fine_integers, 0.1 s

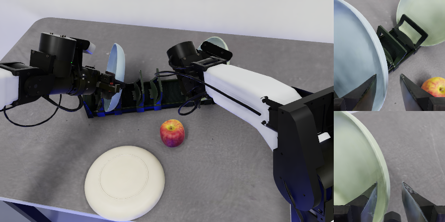R 489 -130 126, 71 -43 -56, -52 -85 -1, 28. L 410 137 153, 64 -47 -61, -41 -88 25, 29. Camera -27 -59 615, 62 10 -78, 16 -99 0
48863,-12970,12624,24741,-7063,13225,2850,40956,13735,15292,24705,-3955,10914,2906

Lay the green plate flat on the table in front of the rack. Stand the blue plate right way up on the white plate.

49059,-12788,12349,24887,-7036,13235,0,41344,13698,15315,24739,-3793,11073,0
